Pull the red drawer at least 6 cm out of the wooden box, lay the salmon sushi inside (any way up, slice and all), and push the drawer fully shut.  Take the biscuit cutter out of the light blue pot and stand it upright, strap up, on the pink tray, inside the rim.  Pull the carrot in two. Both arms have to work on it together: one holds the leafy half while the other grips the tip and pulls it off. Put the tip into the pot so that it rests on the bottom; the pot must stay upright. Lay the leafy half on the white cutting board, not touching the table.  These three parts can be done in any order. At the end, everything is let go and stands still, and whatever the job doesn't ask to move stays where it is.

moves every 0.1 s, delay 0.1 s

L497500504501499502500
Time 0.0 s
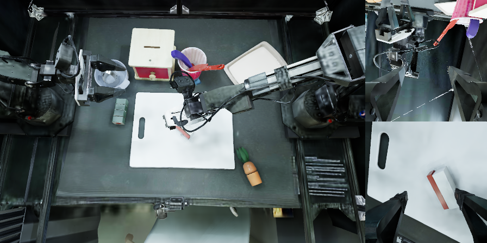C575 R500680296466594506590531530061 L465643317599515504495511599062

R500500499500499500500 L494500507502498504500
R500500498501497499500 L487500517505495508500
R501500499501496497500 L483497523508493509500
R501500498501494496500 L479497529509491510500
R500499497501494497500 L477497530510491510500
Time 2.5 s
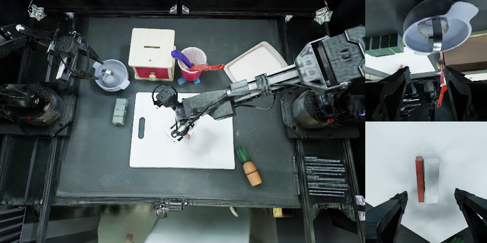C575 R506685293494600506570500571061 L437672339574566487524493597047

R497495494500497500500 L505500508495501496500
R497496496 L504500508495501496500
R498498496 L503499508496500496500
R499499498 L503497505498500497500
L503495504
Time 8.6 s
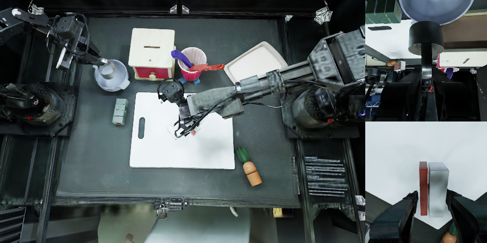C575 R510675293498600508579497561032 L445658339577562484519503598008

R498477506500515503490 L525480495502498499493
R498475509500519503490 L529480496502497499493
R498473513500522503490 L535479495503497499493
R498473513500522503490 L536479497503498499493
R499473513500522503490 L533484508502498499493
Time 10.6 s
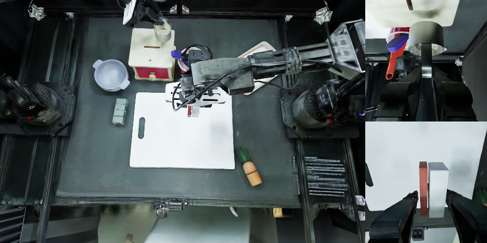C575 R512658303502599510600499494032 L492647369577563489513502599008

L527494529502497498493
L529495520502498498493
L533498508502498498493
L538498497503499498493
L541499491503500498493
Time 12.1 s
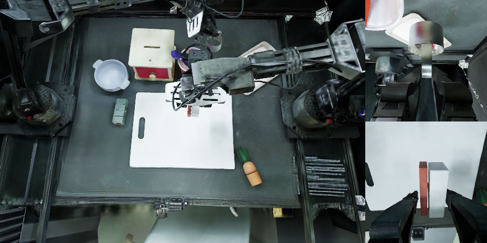C575 R512658303501599510600499494032 L536659365576564490509504599008

L540494491503500496493
L541492490503500496493
L540492492503500496493
L539493490503500497493
L538493490503500496493
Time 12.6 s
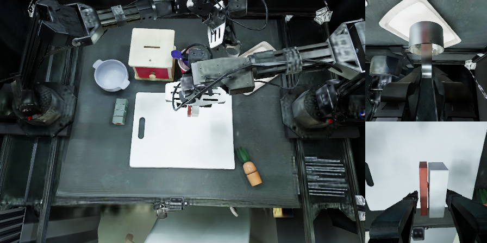C575 R512658303501599510600499494032 L552663359576564491509504600008

L532497490504500496493
L525500491503500496493
L518495494503500496493
L513493497503500496493
L510492499502499495493
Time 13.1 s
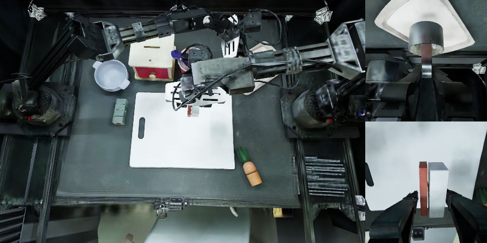C575 R512658303501599510600499494032 L562671354576565491509503600008

L509492499502499495493
L508490499502500495493
L507492499502500496493
L506489499502500496493
L506489499502500496493
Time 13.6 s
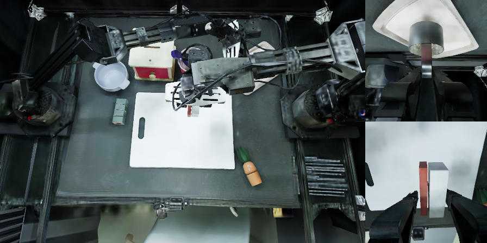C575 R512658303501599510600499494032 L564675353576564491509503600008

L507489499502500496493
L507489500502500496493
L506487499502500496493
L506482500502499495493
L506479501502500495493
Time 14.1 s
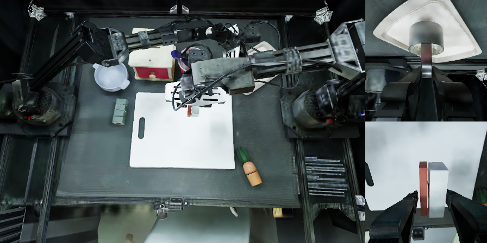C575 R512658303501599510600499494032 L564679352576564491509503600008

L505480501502500496493
L504480502502500496493
L505480503502500496493
L505480502502500496493
L503483501502500497493
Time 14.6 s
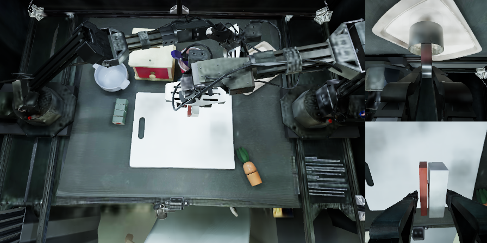C575 R512658303501599510600499494032 L565677352577563492509502600008

L501489502
L501489500
L501488500
L501491500
L500494500
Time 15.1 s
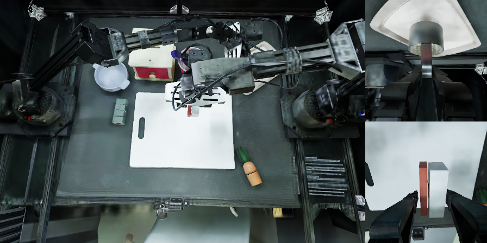C575 R512658303501599510600499494032 L566675352578562493509501600008

L500497500
hold
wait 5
L500505499
L500509499
L500512499
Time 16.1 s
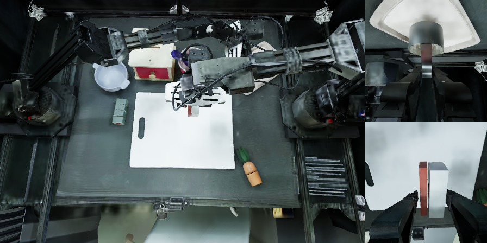C575 R512658303501599510600499494032 L566674352579562493509500600008

L499514498
L499515498
L498516498
L499514498
L499515499
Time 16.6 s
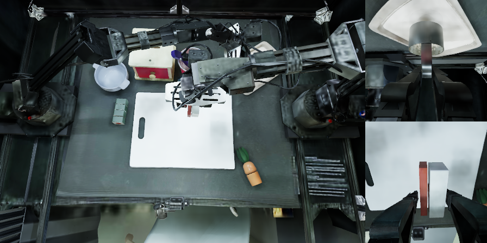C575 R512658303501599510600499494032 L566677352579561493509500600008

L499514499
L498517500
L498514500
L498513500
L498512500
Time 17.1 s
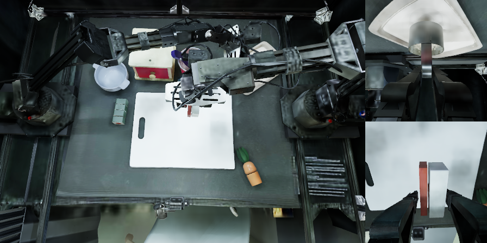C575 R512658303501599510600499494032 L566678352579561493509500600008

L499511500
L499510500
L499511500
L499510500
L499509500
L499508500
L499506500
L499503500
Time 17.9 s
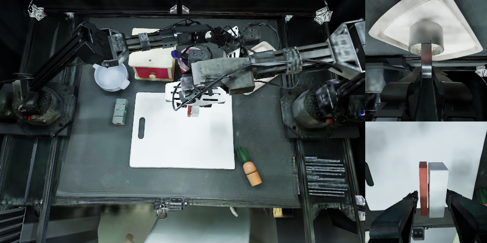C575 R512658303501599510600499494032 L566680351579561493509500600008

hold
hold
L500500499499500500527
L500500500500500500527
L500500499500500500519
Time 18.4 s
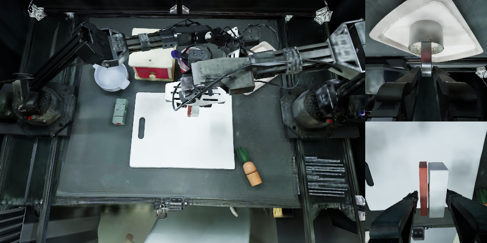C575 R512658303501599510600499494032 L566681351578562493509500600023

L500498501
hold
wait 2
L500491501
L500483501
L497469502
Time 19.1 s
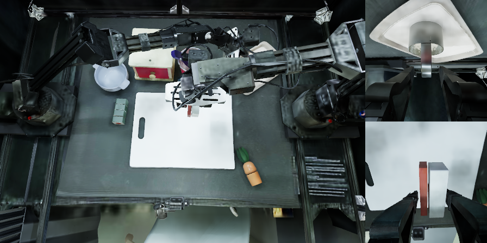C575 R512658303501599510600499494032 L565681351578562493509500600033

L494455505500500499500
L485451511500499499500
L477454516501499500500
L469465522501498501500
L464476527501498502500
